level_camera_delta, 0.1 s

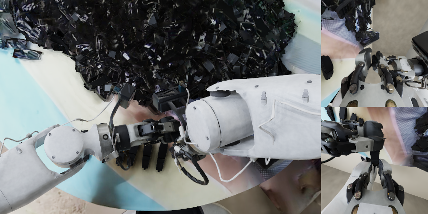R 54 709 78, -19 98 -9, 91 21 36, 18. L 34 719 136, 95 21 23, 19 -98 9, 10. Camera 863, 0 97 25, 100 0 0

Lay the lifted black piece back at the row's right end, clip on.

R501501500500500500482 L500499500500500500534
